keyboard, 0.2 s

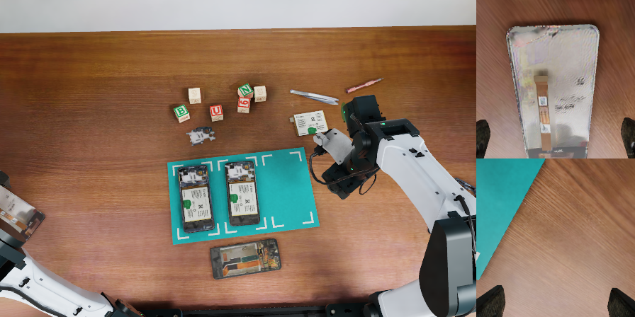R 246 828 264, -3 100 3, 78 0 63, 70. L -532 850 215, 1 100 0, 52 0 85, 88. Camera 907, 1 94 35, 100 -1 0

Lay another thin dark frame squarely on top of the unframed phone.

R> d18 r2 s2 e5 z6
